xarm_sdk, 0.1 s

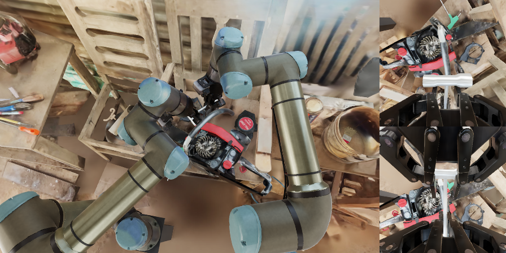R 502 70 415, -17 19 -97, 69 73 2, 8. L 462 106 428, 33 -27 -91, 68 73 3, 34. Camera 73 -1 1198, 39 14 -91, 18 -98 -8
right.set_servo_cartesian([502.0, 69.6, 415.3, 178.5, -14.8, 137.0])
right.set_gripper_position(78)
left.set_servo_cartesian([462.4, 105.9, 427.8, 178.0, 24.9, 135.9])
left.set_gripper_position(335)

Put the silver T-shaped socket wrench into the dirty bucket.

right.set_servo_cartesian([502.0, 69.4, 415.3, 178.5, -14.8, 137.0])
right.set_gripper_position(0)
left.set_servo_cartesian([461.4, 107.0, 430.7, 178.0, 24.4, 135.9])
left.set_gripper_position(333)
